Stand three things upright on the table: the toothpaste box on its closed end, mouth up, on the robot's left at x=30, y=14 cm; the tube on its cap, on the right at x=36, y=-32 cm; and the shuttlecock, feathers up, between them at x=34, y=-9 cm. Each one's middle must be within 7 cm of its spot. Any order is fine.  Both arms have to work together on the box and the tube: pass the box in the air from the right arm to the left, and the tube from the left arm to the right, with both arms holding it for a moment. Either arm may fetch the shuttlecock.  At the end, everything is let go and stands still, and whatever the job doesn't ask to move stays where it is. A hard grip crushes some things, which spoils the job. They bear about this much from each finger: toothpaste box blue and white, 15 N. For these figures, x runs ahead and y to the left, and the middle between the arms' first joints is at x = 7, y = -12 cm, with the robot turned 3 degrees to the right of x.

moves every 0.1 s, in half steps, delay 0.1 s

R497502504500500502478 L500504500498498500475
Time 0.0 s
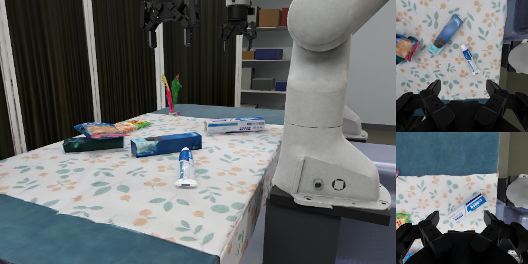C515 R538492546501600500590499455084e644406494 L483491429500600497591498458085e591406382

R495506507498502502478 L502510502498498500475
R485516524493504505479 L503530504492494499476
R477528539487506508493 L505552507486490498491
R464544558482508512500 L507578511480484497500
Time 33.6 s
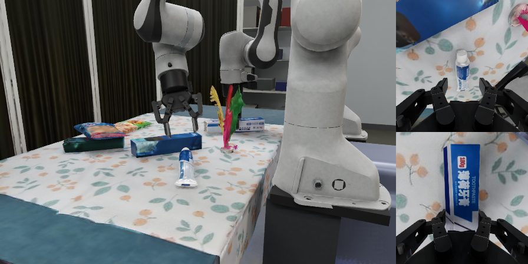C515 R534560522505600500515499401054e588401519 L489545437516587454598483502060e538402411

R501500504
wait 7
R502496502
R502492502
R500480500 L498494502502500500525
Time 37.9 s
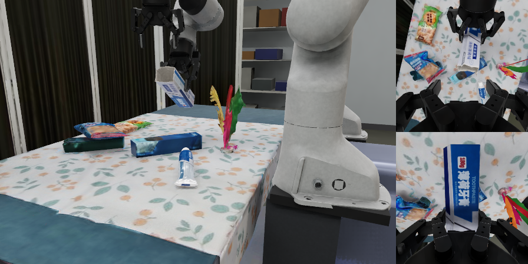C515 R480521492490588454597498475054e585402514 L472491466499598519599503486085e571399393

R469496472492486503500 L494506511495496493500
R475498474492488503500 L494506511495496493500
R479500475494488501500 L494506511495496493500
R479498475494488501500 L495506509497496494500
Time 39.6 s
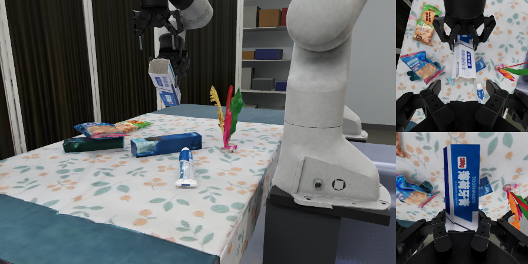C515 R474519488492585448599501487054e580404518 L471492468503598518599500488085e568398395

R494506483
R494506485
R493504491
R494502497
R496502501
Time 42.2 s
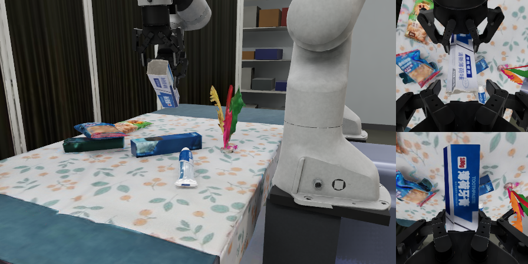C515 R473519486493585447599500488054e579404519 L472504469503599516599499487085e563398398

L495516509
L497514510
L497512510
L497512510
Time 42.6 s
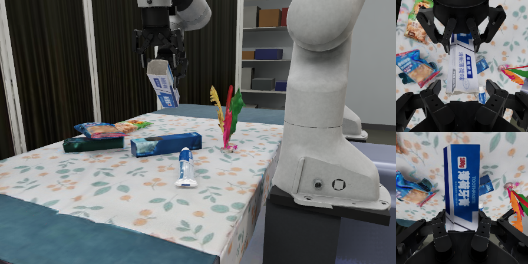C515 R473519486493585447599500488054e579404519 L472504469503599515599499487085e563398399

L497510510
L497510510
L497510510
L497510510
L497510510
L497510510
L499508508
L501504508
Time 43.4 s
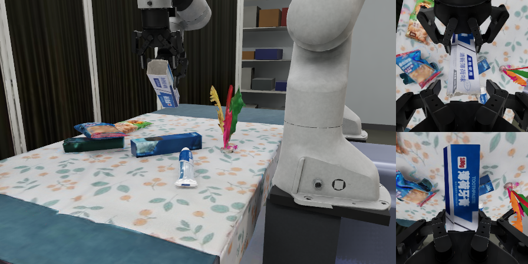C515 R473519486493585447599500488054e579404519 L471506470502599516599500487085e562398399

L501502506
L501500504
L499500504
L499500504
L499500504
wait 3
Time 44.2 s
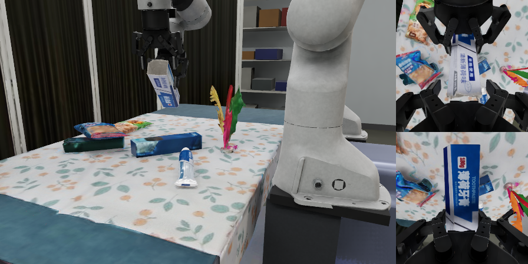C515 R474519486493585447599500488054e579404519 L471506470502599516599500488085e562398399

hold
hold
hold
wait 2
L500498500500500500471
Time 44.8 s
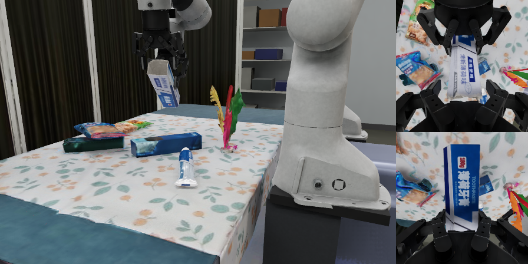C515 R474519486493585448599500488054e579404519 L471506471502599517599500488085e562398399

L500498500500500500471
L500498500500500500472
L500498500500500500487
hold
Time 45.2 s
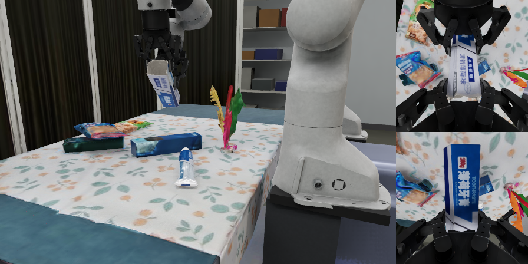C515 R473519487493585448599501488054e579404519 L472506471502599517599500488056e562398399

hold
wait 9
R500500498498500498531
R500500498498500498531
R500500498498500498530
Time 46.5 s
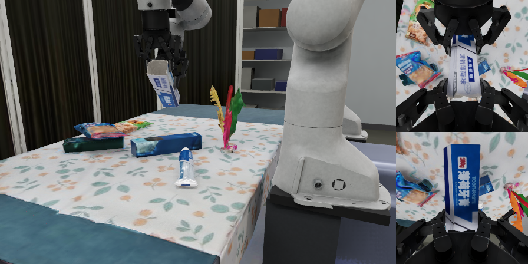C515 R474519486493585448599500488066e579404519 L471506471502599517599500488056e562398399

R498500500498500500519
R498500500500500500507
hold
hold
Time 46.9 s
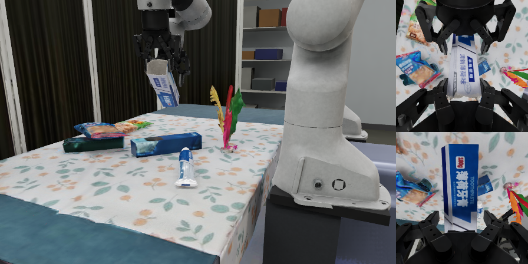C515 R474519487494585448599500488084e581404518 L471506471502599517599500488056e562398399

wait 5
R497496504
R499492506
R500474518 L503498494498500500500
R502458529 L505498491496500499500
R508438549 L511494477490496499500
R510424564 L515488464484494498500
R510432558 L513486461484494500500
R516436563499498504500 L520478442476492501500
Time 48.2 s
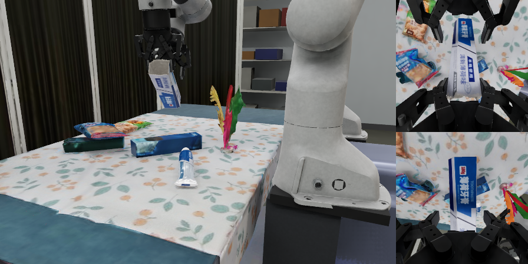C515 R475511494494585448599499487084e584402516 L473505469504599513599497490056e563398398

R522442565499496508500 L524472425469490502500
R521454555499494508500 L522476428471492502500
R521464551500492514479 L525472421467490502500
R524470544502490518479 L528472411464488501500
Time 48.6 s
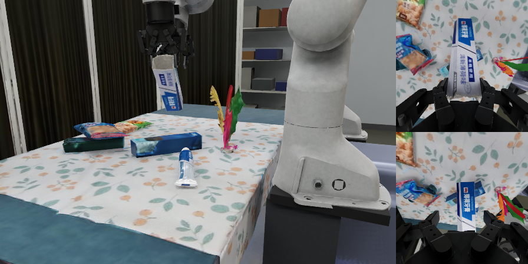C515 R478504504492586450599502488077e590400513 L478501459505600499600494496056e569398397

R524478533501490520479 L527476415466488501500
R529482524503488527493 L530474411464486501500
R530484518506486531500 L533474407462486501500
R528488516506488531500 L529476415464488501500
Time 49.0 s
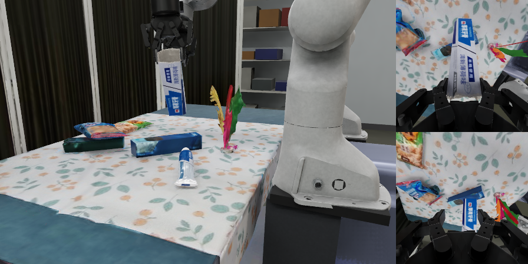C515 R481501507486586451599512494063e595399509 L483498448508598483600492504056e574399396

R526488516509488536500 L536480414461488503500
R524488513511488538500 L544484413461488503500
R523490511511490536500 L543488419463488503500
R523490509513490538500 L549494418463488503500
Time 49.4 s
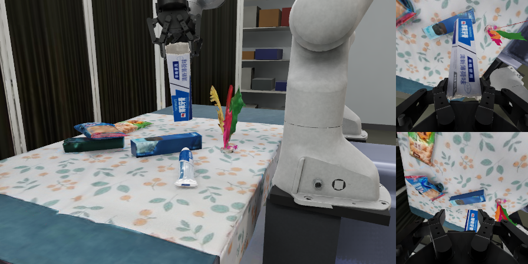C515 R483500509476585454596527500063e602399502 L490495438512594468599492512056e578400395

R523490509513488538500 L556498415461488503500
R521490509513488536500 L555500417463488503500
R523490509513488538500 L560502415461488503500
R523488509513488538500 L562504413461488503500
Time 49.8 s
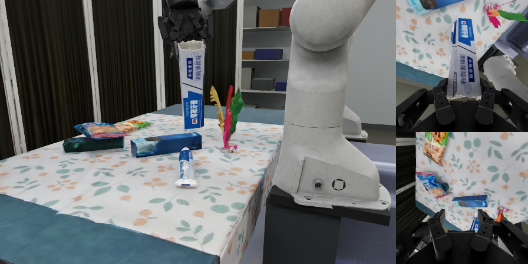C515 R486499510466583456591540507063e608399497 L498495430516588455598492519056e582401395

R521490509511488536500 L557504419463488503500
R525488511513486540500 L559510419463488503500
R525486511516486545500 L559516417461488503500
R521490511513488536500 L543514431469492504500
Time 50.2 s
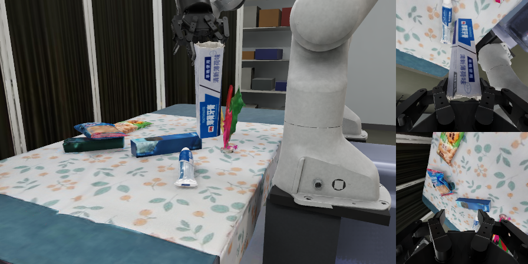C515 R488497512453578458580557517063e615400493 L509496420521578441596495528056e586403395

R525490509514490534500 L534528440473494504500
R523488509513488536500 L527540445477496503500
R521488509513490536500 L518556454481498504500
R519490509512492532500 L509564461485500504500
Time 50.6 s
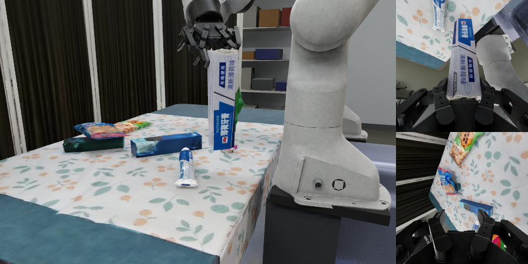C515 R491496512445573459571567524063e620400491 L514501415523573436595497531056e587403395

R517492506509494523500 L497558473489500505500
R511492506508496517500 L492556481494502503500
R507494505506498513500 L490550487
R503494504505498511500 L487546488
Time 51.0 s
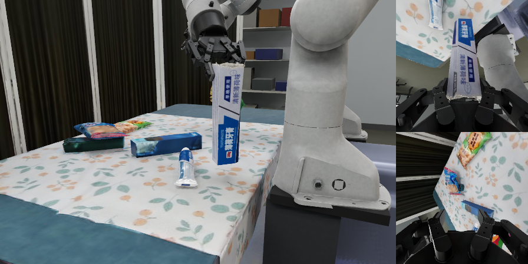C515 R493495513441570460565571528063e623401490 L515508413522572434595499531056e586403397

R501496504503500510500 L489540489
R502496502503500508500 L489536489494502499500
R502498502503500508500 L489532489494502501500
R502498502503500508500 L489532489494502501500
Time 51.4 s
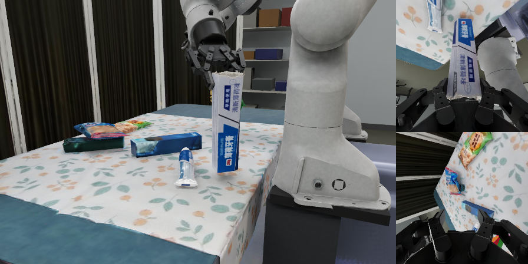C515 R493495513441570460564571528063e623401489 L515512413523572434595499532056e584402398

R502498502503500508500 L489528489
R501498504503500506500 L489526489
R501498504503500506500 L487524488
R501496504503500506500 L487520488
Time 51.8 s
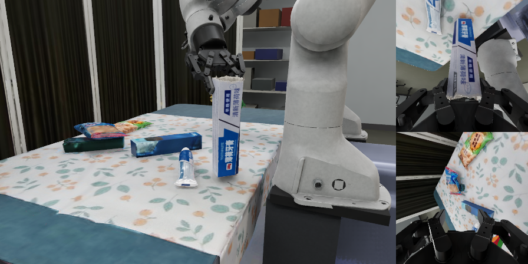C515 R493495513441570459564571528063e623401489 L515514414523572434595499532056e582401399

R501496504503500506500 L488518486
R501496504503500506500 L490516487
R501496504503500506500 L490514487
R501498504503500506500 L490514487
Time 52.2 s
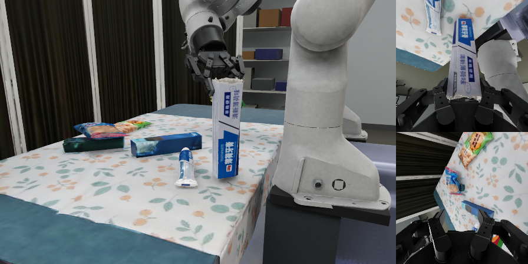C515 R493495513440569460564572529063e624401489 L515515413523572434595499532056e581401399

R502498502501502506500 L488514486
L488514486
L488512486
L489512489
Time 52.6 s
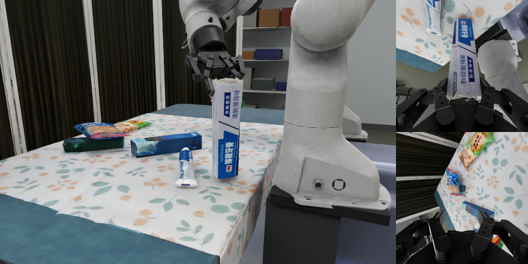C515 R493495513439569460563572529063e624401489 L515515413523572434595499532056e581401399

L489512489
L489512489
L489512489
L489512489
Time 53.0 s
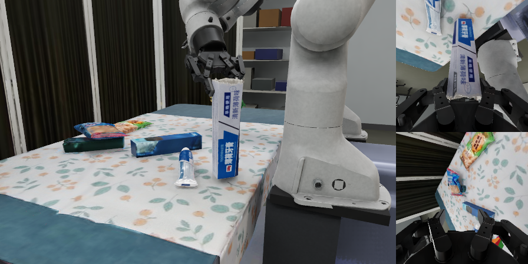C515 R493495513438568460562573529063e625402489 L515515413522571434595499531056e581401399

L491512489
L495510491
L497506496
hold
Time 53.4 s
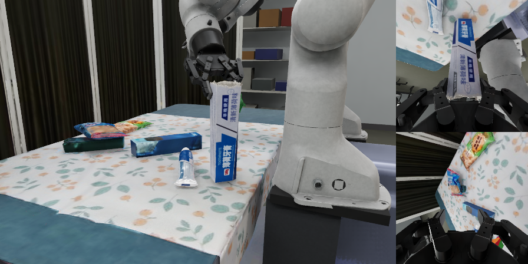C515 R493495513438568461562573529063e625402489 L514517412522570432595500531056e580401400

hold
hold
hold
L498498500500500500529
L498498500500500500529
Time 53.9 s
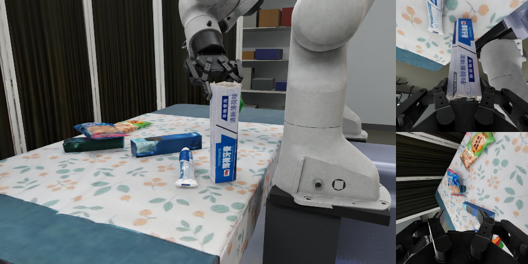C515 R493495513438568461562573529063e625402489 L514517412522570432595500531057e580401400

L500498500500500500528
L500498500500500500516
hold
hold
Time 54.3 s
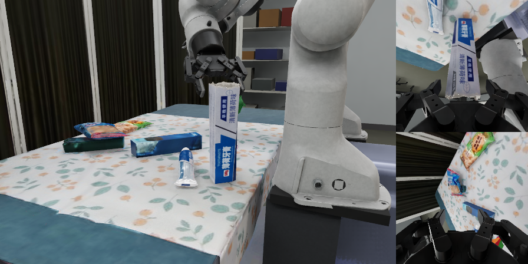C515 R493495513438568461562573529063e625402489 L514517412522570432595500531085e580401400

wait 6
L499496504
L497494506
L494482517
L490470529
L484458546502500498500
L480450560
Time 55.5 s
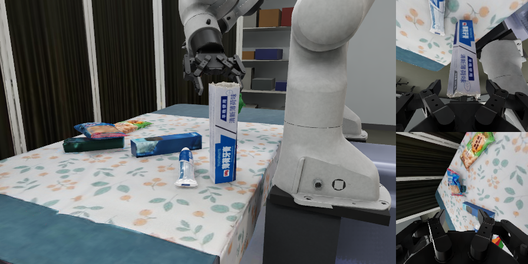C515 R493495513438568461562573529063e625402489 L512514414520571432595501530085e579401401

L470464573507504495500
L463482580511508491500
L457516577516512486500
L452542572519514482500
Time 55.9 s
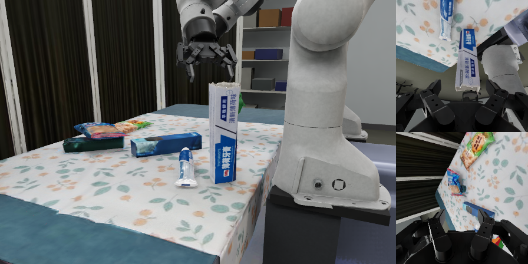C515 R493495513438568461562573529063e625402489 L506510425517575436597501526085e574400403

L454552560519514482500
L451562552519516482475
L447566547520518483475
L445570547522520483476
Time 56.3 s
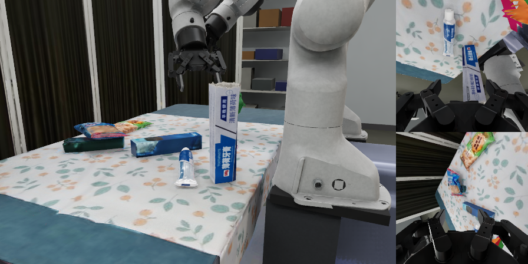C515 R493495513438568461562573529063e625402489 L500518432516579441598494519069e564399406

L446574543522518485491
L448580540522518485500
L455574532518516486500
L465572522516514488500
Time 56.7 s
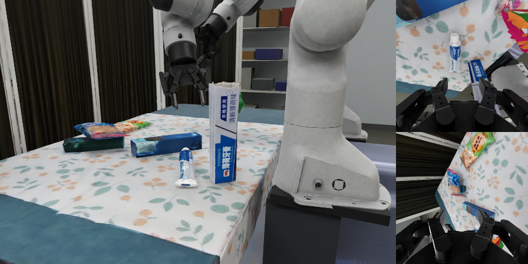C515 R493495513438568461562573529063e625402489 L493529438515584448599488510060e552399408

L472564512511512489500
L477556507511510489500
L481544504509508491500
L486536500507506493500
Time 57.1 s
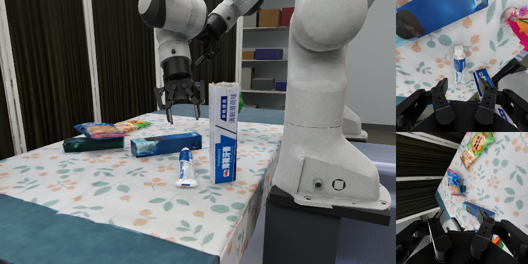C515 R493495513438568461562573529063e625402489 L490539439516586452599484505060e543400410

L488528496505506495500
L491524495503506496500
L493522493503504496500
L495522491
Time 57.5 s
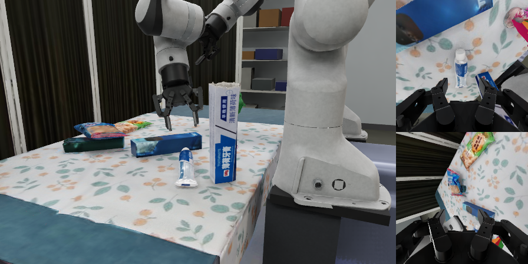C515 R493495513438568461562573529063e625402489 L490542439516587453599483504060e540401411

L495520491
L497520490
L499520490
L499516492
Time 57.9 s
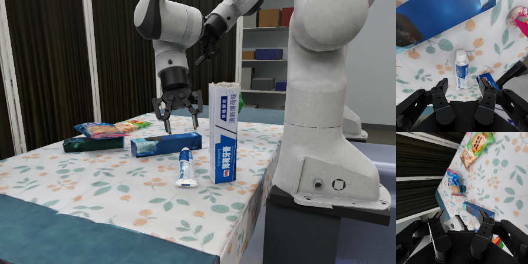C515 R493495513438568461562573529063e625402489 L490544438517587453598483503060e538401411

L499512492
L499508494
L497506494
L497506494
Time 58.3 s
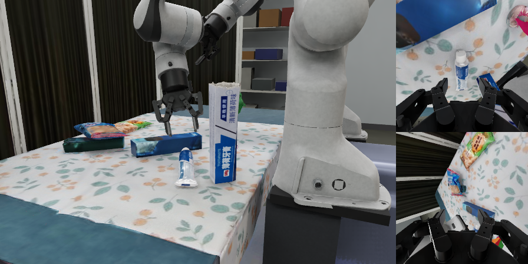C515 R493495513438568461562573529063e625402489 L490545438517587453598482503060e537402411

L497506494
L497506494
L499504496
L500504498
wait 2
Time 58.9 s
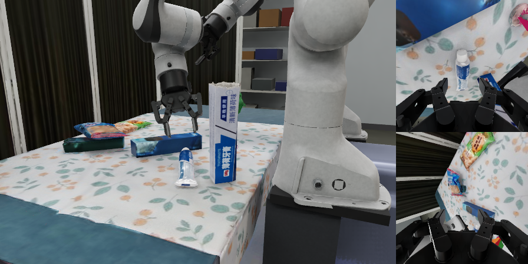C515 R493495513438568461562573529063e625402489 L489545437517587453598482503060e536402411

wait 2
L502502500
L502504498
L503514492
L506524489
L509540481
L511550475
L511542481
